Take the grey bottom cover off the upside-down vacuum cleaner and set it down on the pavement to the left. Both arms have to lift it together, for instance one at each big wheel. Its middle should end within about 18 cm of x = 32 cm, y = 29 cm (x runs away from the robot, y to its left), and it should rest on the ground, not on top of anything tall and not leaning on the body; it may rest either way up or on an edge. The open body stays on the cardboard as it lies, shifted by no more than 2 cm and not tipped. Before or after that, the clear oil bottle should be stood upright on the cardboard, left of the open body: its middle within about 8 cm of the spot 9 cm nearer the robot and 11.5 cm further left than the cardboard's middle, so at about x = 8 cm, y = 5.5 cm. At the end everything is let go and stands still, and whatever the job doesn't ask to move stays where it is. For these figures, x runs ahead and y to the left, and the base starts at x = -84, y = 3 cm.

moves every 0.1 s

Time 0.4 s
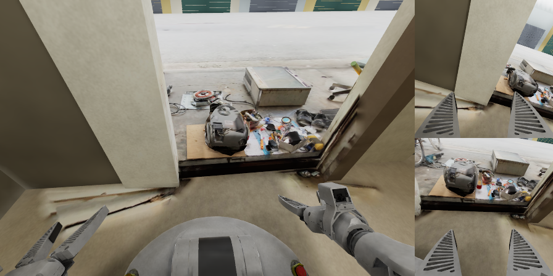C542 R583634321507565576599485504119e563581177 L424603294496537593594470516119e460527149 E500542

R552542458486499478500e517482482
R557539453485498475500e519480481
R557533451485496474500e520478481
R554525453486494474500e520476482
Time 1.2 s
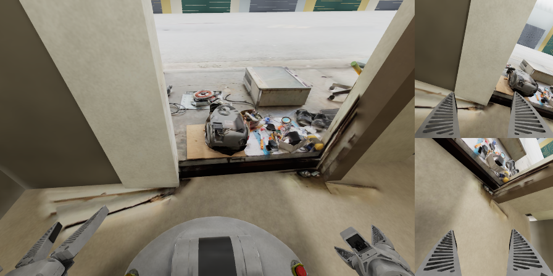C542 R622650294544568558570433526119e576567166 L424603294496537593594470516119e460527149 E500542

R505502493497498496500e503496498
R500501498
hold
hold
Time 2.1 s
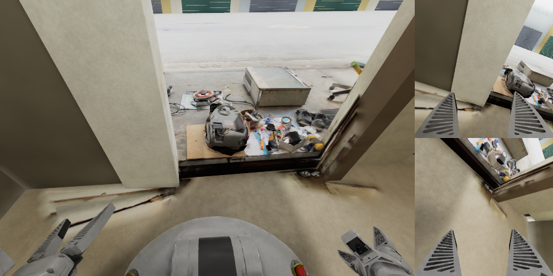C542 R623650293545568558568432528119e577566166 L429605297499535594594467513119e459532150 E500542

L541510526506508494500e492542506
L553510533507510493500e491550510
L565508539508512493500e489557515
L578504543509515493500e488562522
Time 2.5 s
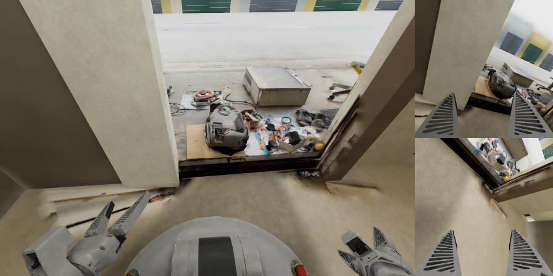C542 R623650293545568558568432528119e577566166 L451609311516525596591458496119e456551155 E500542

L590499545510518494500e488566530
L601493544511521496500e488568538
L611487540512524498500e487568547
L619483533512526500500e487565556
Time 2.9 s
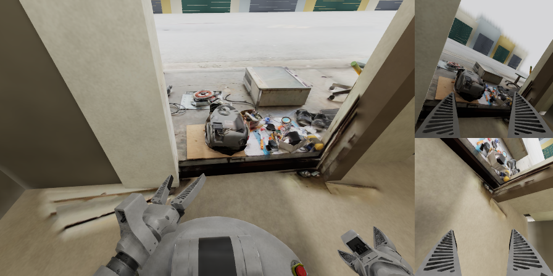C542 R623650293545568558568432528119e577566166 L493607328545510589582456464119e451577170 E500542

L623481523513528503500e487561564
L623482511514529507500e488554571
L619488499515530511500e488547577
L610497489516530515500e488538581
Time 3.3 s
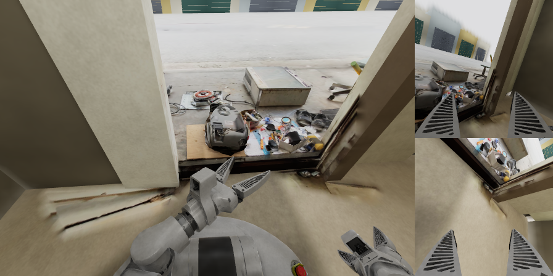C542 R623650293545568558568432528119e577566166 L542601331576503565563474427119e446596196 E500542

L598509482517528519500e489529583
L583522478518526522500e489520583
L566536478518524525500e489511583
L546549485518522527500e490503580
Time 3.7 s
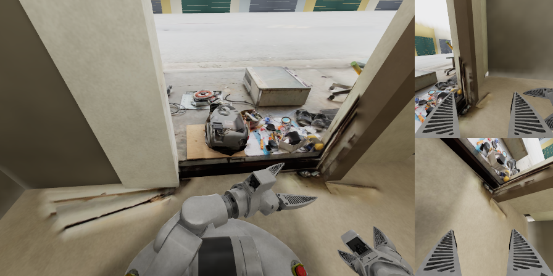C542 R622650293545568558568432528119e577566166 L575612321591519535534509407119e441604227 E500542

L526557494518519528500e491496576
L509561505519515528500e490490571
L494562515518512528500e490485564
L481560526517510527500e491482558
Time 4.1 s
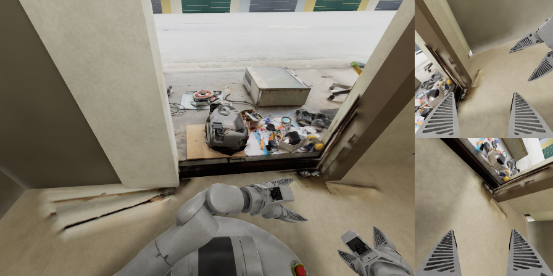C542 R622650293545568558568432528119e577566166 L579637321585548524504538408119e437600253 E500542

L472553534516508525500e492480550
L467544537515506522500e492480542
L467535537513504519500e493482534
L469527534511502515500e494484527
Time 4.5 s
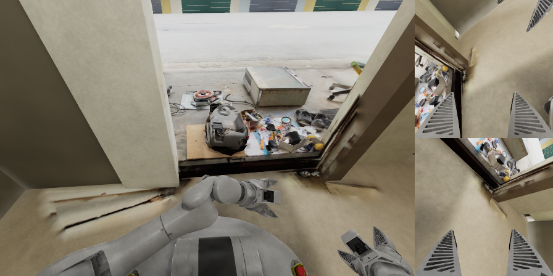C542 R622650293545568558568432528119e577566166 L568654332570566527484552416119e434594268 E500542

L475518527508501511500e496488519
L483510518505500507500e497492512
L492505509502500503500e499496506
L497502504
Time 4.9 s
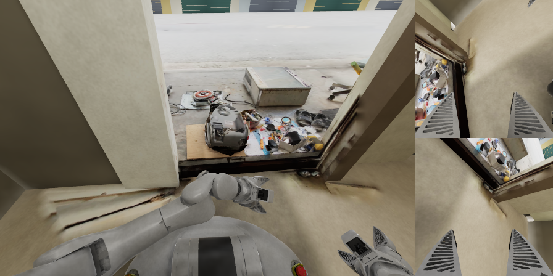C542 R622650293545568558568432528119e577566166 L563657338565570530479555419119e433591272 E500542

L499501502
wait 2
B503497505
B506494511
B508491516
B511488518
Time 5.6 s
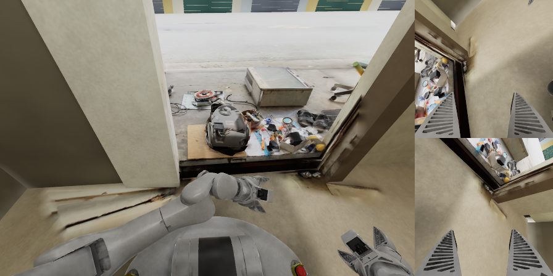C542 R623650293545568558568432528119e578566167 L562658338564570531479555419119e433591273 E500542

B512487520
B513486520
B513486520
B514486520
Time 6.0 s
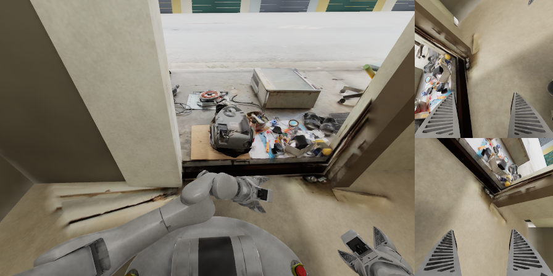C541 R620652300544568558567432529119e576567173 L559659344564570532480555419119e431592277 E500542

B514486520
B514486520
B513486520
B513485520
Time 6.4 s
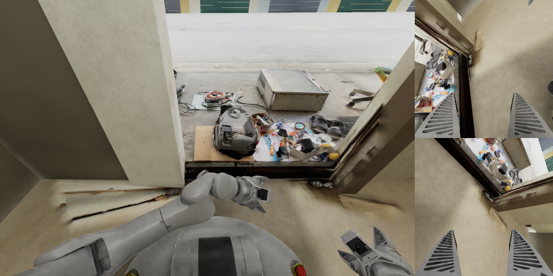C541 R621652298544568558567432529119e578568170 L561659342564570532480555419119e432592275 E500542

B513485520
B513485520
B513486520
B513486520
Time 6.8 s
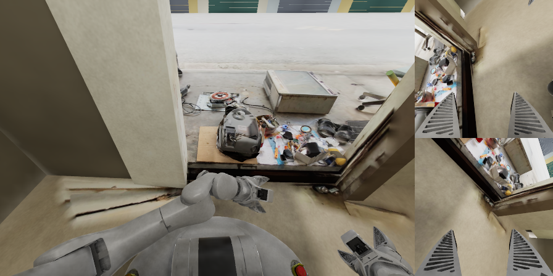C541 R620652303544568558567432529119e577567176 L559659347564570532481555419119e431592280 E500542

B513486520
B514486520
B514486520
B514485520
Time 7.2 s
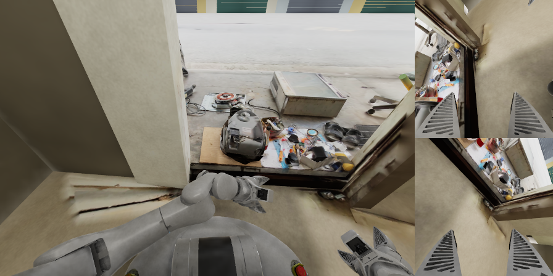C541 R622651299545568558568432528119e576567172 L562658344565570531479555419119e432592279 E500542

B513485520
B513485520
B513485520
B513486520
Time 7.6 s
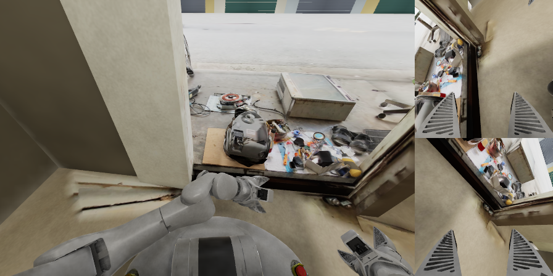C541 R619652300544568558568432529119e575567173 L559659345564570531480555419119e430592279 E500542

B513486520
B513486520
B513486520
B513486520
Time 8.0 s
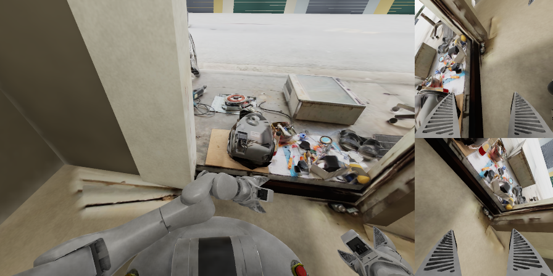C541 R619655304544568558567432529119e576571177 L558662348564570532481555419119e430595280 E500542

B513485520
B513485520
B513485520
B513485520
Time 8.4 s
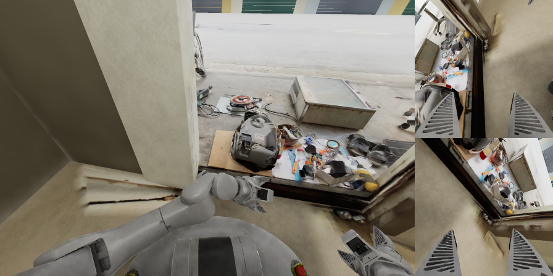C541 R619652301544568558567432529119e576568173 L559659345564570532480555419119e430592277 E500542

B513486520
B513486520
B513486520
B513485520
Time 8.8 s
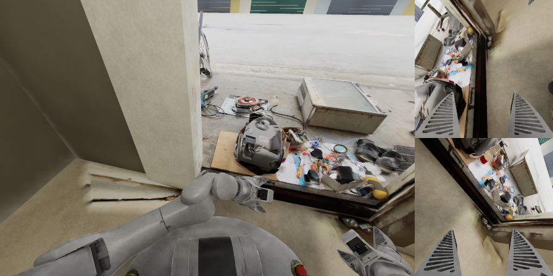C541 R624651300544568558567432529119e580567172 L563658344564570531480555419119e435591277 E500542

B513485520
B513485520
B513485520
B513485520
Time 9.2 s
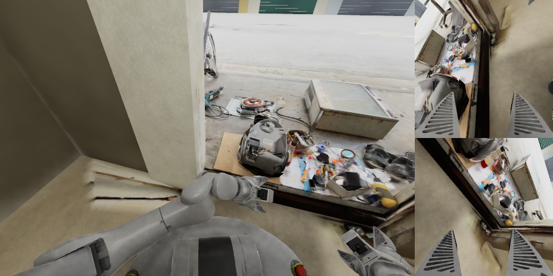C541 R621655296544568558568432528119e576570169 L561662341564570531480555419119e432595275 E500542

B513486520
B513486520
B513486520
B512485520
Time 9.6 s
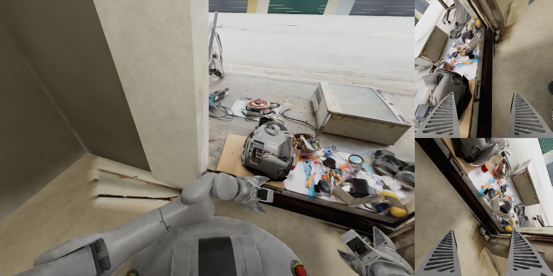C541 R620653298544568558567432529119e576568171 L559660343564570531480555419119e431593276 E500542

B512485520
B512485520
B513485520
B513485520
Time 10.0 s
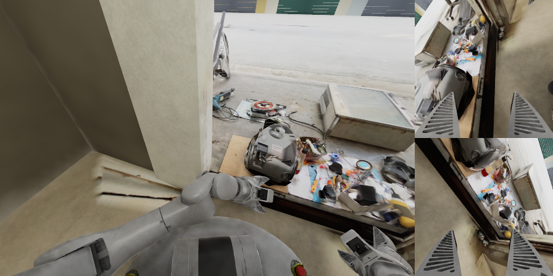C541 R619654297544568558567432529119e574569170 L558661342564570531480555419119e429594275 E500542

B513485520
B513485520
B512486520
B512486520
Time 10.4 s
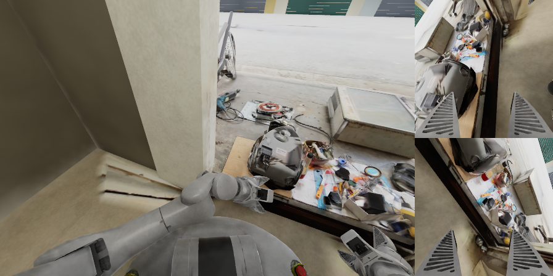C541 R619653298544568558567432529119e575569170 L559660342564570531480555419119e430593276 E500542

B512486520
B512485520
B513485520
B513485520
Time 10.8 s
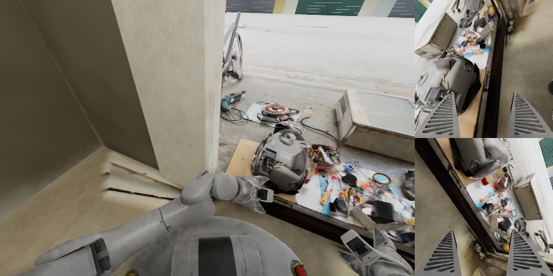C542 R618655297544568558567432529119e574571170 L557662342564570531480555419119e429595275 E500542

B513485520
B513485520
B512485520
B512485520
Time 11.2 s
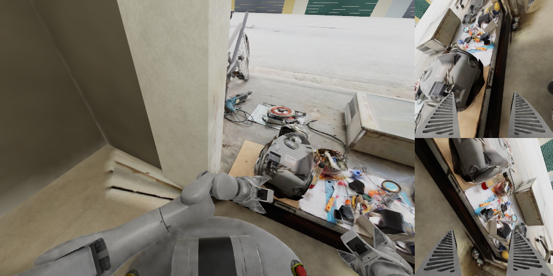C540 R618653299545568558568432528119e573568172 L558660344564570531479555419119e428593278 E500542

B512485520
B512485520
B512485520
B512485520
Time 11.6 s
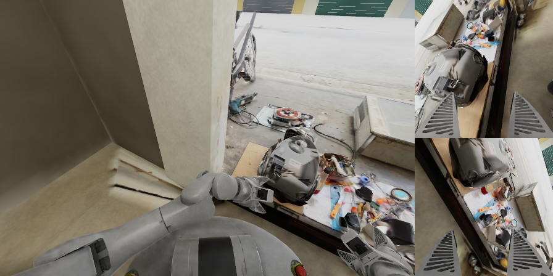C542 R618653297544568558567432529119e574569169 L558660341564570531480555419119e429594275 E500542

B512486520
B512486520
B512486520
B512485520
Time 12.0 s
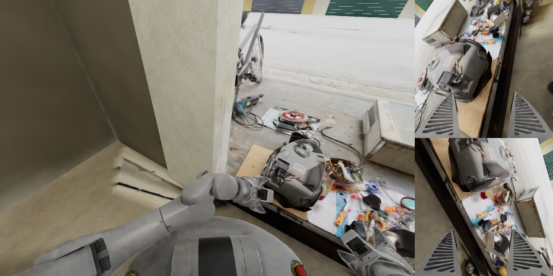C540 R619652300544568558567432529119e576567173 L558659344564570532481555419119e430592277 E500542

B512485520
B512485520
B512485520
B512485520
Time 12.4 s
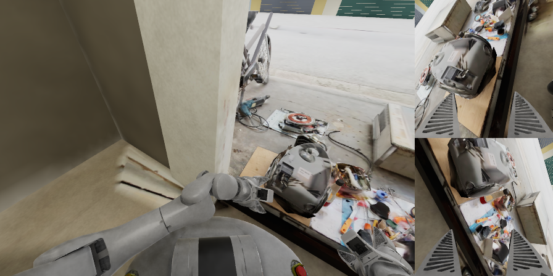C540 R618650304544568558567432529119e575566176 L557657348564570532480555419119e429590280 E500542

B512485520
B512485519
B512485519
B512485520
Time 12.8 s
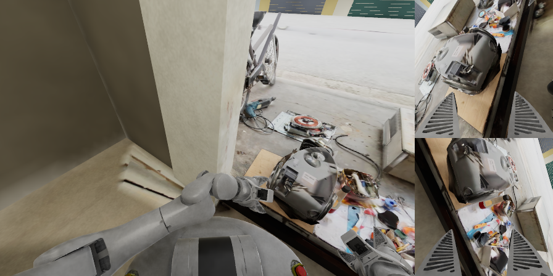C541 R620651299545568558568432528119e574566172 L559658344564570531479555419119e430591278 E500542

B512485520
B512485520
B512485520
B512485520
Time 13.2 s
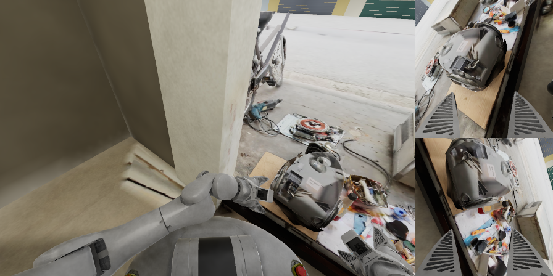C541 R619652299544568558567432529119e575567171 L558659343564570532481555419119e430592275 E500542

B509489514
B506492509
B503494504
hold
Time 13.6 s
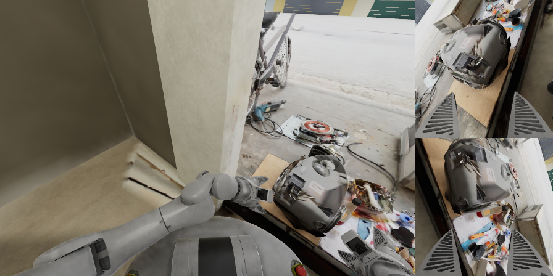C541 R620651298544568558567432529119e577566171 L559658342564570532481555419119e431591274 E500542

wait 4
B504495500
B507491500
B511488500
B513486500
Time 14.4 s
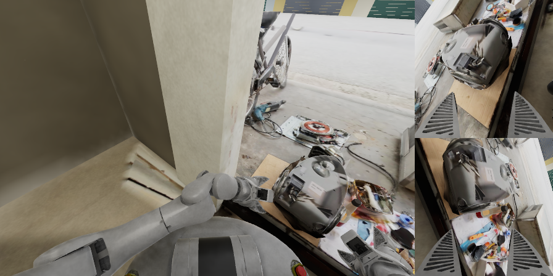C541 R620651299544568558567432529119e577566171 L559658343564570532481555419119e431591275 E500542

B515485500
B515485500
B515485500
B515485501
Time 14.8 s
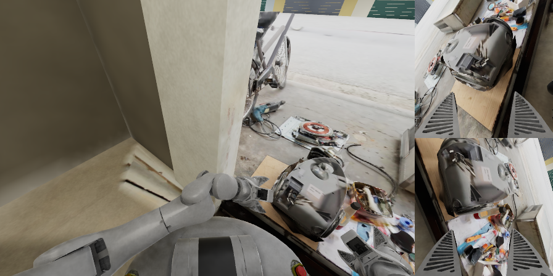C541 R621652296545568557568432528119e575568170 L561659342565570530479555419119e431592277 E500542

B516485500
B516485500
B516485500
B516485500
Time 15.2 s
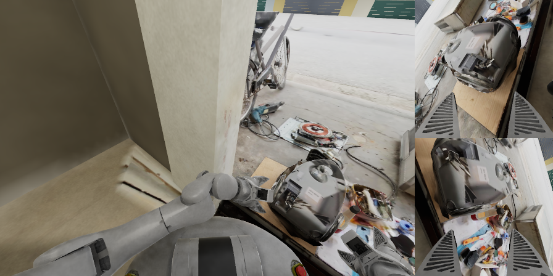C541 R621654299544568558567432529119e577569171 L560661343564570532480555419119e432594276 E500542

B516485500
B516485500
B516485500
B517486500
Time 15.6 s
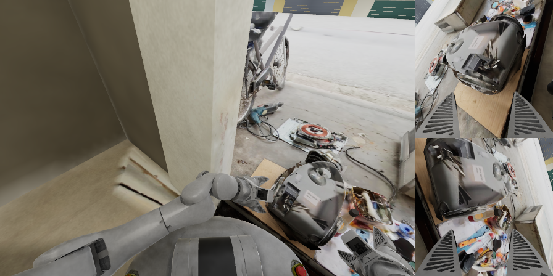C541 R624653299544568558567432529119e580569172 L564660344564570531480555419119e435593277 E500542

B517486500
B517486500
B517486500
B517486500
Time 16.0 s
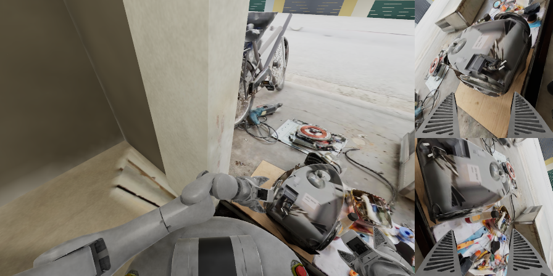C541 R619652301544568558567432529119e575568174 L558659346564570531480555419119e429592279 E500542

B513489500
B510493500
B506496501
hold
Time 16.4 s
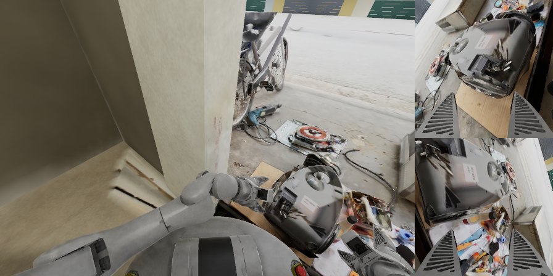C540 R618657299545568558568432528119e573572172 L558664344564570531479555419119e428597278 E500542

hold
hold
hold
R501506502501500500460 L502505500500500501495
R501511504501500500460 L504511501500500501495
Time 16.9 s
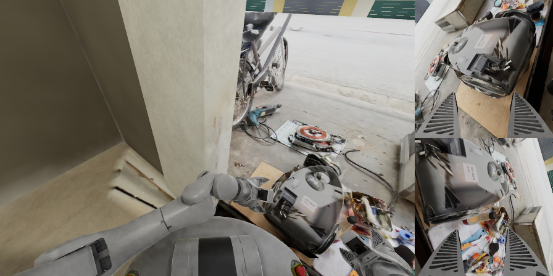C540 R618658299545568558567432528088e572573172 L558666344564570531479555419115e429597278 E500542

R501510504500500500476 L503509502
R500510505500500500460 L504509501500500500494
R500513505500500501460 L505511501500500500494
R500509503500500501474 L504508500
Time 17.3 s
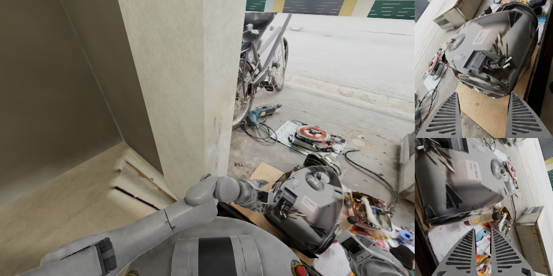C540 R618662301545568558568432528031e572576174 L559670345563571531479555419107e431598278 E500542

R500508505500500500468 L505507500500500499496
R501511506500500500469 L506510500
R500512506501500500487 L506513498
R500511506 L506512496
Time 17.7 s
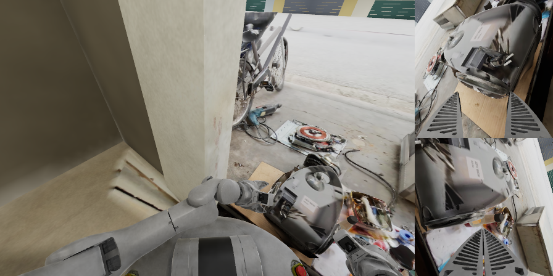C540 R619666302545568558567432528000e572579176 L560673346564570532479556420102e433598279 E500542

R498508504 L505507496
R499507504 L505507496
R499508505 L506508496
R498507504 L505506496
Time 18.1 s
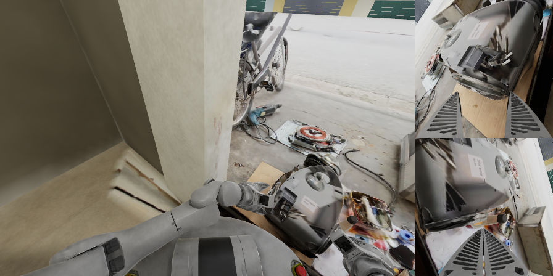C540 R619669304545568558567432528000e572581177 L561676346564570532479556419102e434598279 E500542

R497506505 L506505496
R497506505 L507505495
R498505505 L506504495
R497502505 L506502495
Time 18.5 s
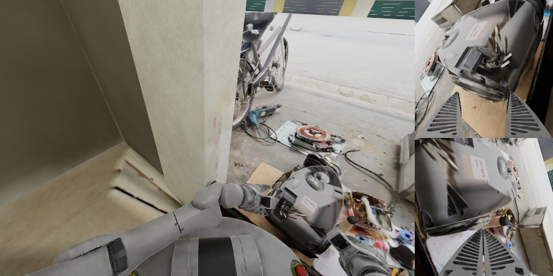C540 R618671306544568558568432528000e571583179 L563678345564570532479555419102e436598279 E500542

R497501505 L506501494
R497501505 L506501494
R498500503 L503501496
R498501502 L501502496
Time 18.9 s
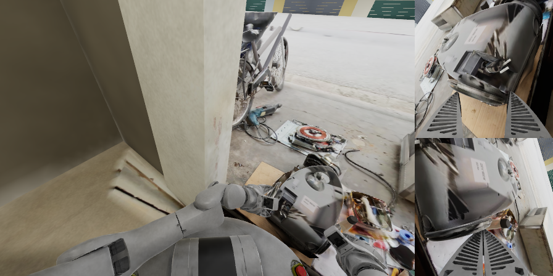C540 R617671307545568558568432527000e572584180 L565677344564570531479555419102e437599279 E500542

R497500503 L502502495
R496500505 L503501495
R496500504 L502500497
R495500505 L503500495
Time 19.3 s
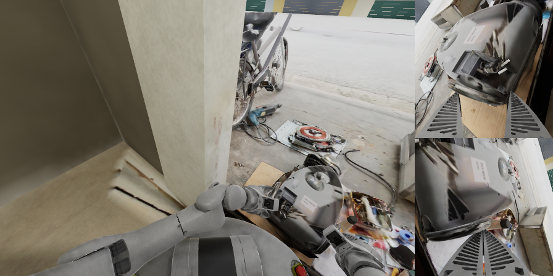C540 R617671307545568558568432527000e572585181 L565678344564570532480555419102e437599278 E500542

R494500506 L504500493
R494500506 L505500492
R492500507 L506500491
R491500508 L507500489
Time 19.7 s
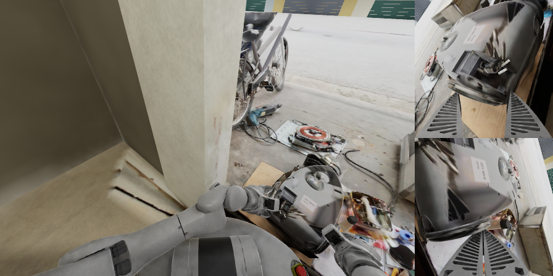C540 R617671308546568557567431527000e572585182 L565678344563570533480556419102e438599278 E500542

R492500508 L507499489
R491500508 L507499488
R490499508 L508499487
R490499508 L508499486
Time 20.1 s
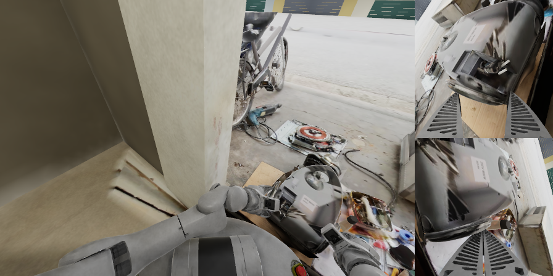C540 R617671308547568557567431527000e572586182 L565678344563570534481556419103e438599278 E500542

R490500508 L508499487
R490499508 L508500487
R490499508 L508500487
R490499508 L508500487
R490499508 L508500487
R490499507 L508500487
R490499507 L508500487
R490497508 L509497486
R489495509 L509495485
